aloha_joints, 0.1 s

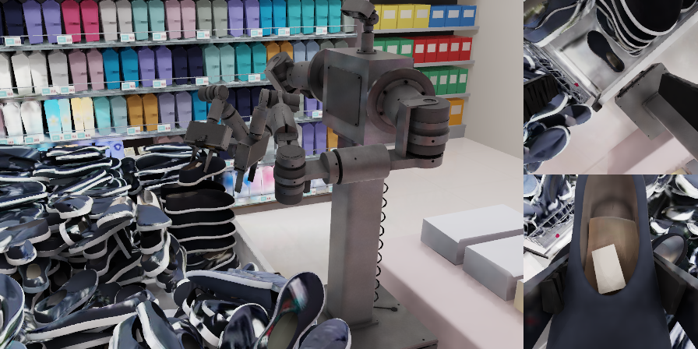R joints 141 -94 -92 -93 6 113 -19, 531 -118 429, 43 40 -81, 67 -74 -1, 53. L joints 4 79 -8 -98 -77 98 -60, 426 101 434, 17 -15 -97, -68 -74 0, 96. Camera 943 1675 1068, -32 -88 -34, -94 34 0
[0.069, 1.385, -0.136, -1.715, -1.349, 1.716, -1.047, 1.00, 2.467, -1.643, -1.603, -1.619, 0.100, 1.978, -0.326, 0.56]

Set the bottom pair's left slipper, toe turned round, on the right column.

[0.075, 1.388, -0.136, -1.760, -1.336, 1.756, -1.227, 1.00, 2.467, -1.660, -1.626, -1.631, 0.005, 1.974, -0.231, 0.14]
